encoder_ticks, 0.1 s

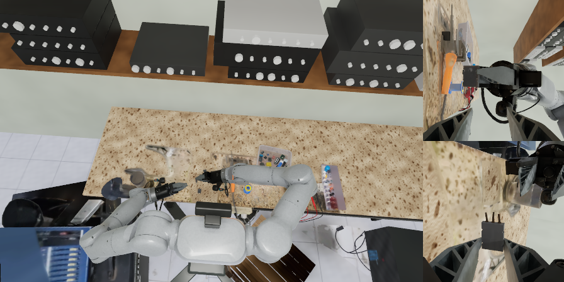R joints -9 -55 -38 -97 -32 -14 -17, 326 85 113, 0 89 -45, -6 45 89, 18. L joints 109 -33 -66 -89 -99 39 -55, 277 144 131, 34 -94 1, 0 2 100, 29. Camera -89 15 1324, 48 1 -88, 6 -100 2
1946,1424,1620,943,1683,1888,1860,18,3286,1677,1303,1031,921,2490,1426,29

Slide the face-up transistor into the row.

1920,1432,1623,942,1674,1904,1819,15,3280,1684,1312,1033,917,2486,1425,28
